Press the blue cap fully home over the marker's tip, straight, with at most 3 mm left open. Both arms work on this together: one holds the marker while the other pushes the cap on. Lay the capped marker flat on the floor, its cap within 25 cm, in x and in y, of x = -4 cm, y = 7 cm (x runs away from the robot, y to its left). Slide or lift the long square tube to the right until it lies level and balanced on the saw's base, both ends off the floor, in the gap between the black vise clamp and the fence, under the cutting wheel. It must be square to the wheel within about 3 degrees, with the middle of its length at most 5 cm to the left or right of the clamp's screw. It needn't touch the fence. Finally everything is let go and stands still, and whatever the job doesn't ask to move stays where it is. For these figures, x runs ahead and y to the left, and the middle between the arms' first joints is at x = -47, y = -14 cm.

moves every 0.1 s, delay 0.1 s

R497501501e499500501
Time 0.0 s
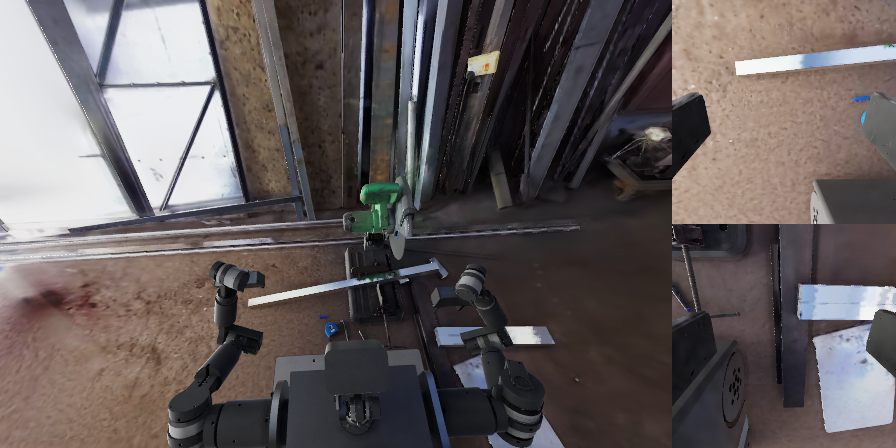C550 R600763356499600502600501506086e629737321 L405749376501595530600497505086e399735323

R488504505500498500500e496499503
R476508507500495501500e493497506
R465512509499493501500e490496508
R455517509499491501500e486495511
R447521507499490501500e483494512
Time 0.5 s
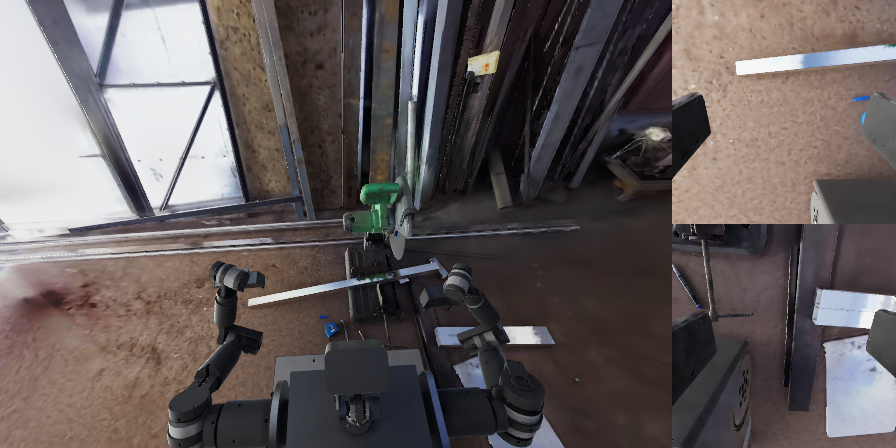C550 R588768358498600501599502514086e625736323 L405749376501595530600497505086e399735323

R442525504498490501500e480493513
R439530500498490501500e477492513
R439534496498490501500e476492513
R442537493498490500500e474491512
R446540490498491499500e472491512
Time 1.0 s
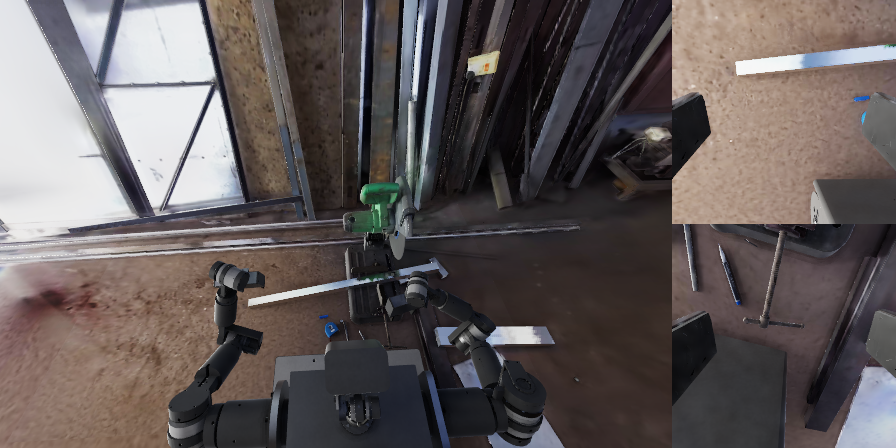C550 R552786355496600495594506534086e612732329 L405749376501595530600497505086e399735323

R451541488499493499500e472491510
R458542488500494499500e473492508
R466542490501494499500e474492506
R473539492502495498500e475493505
R479537495503496498500e475493504
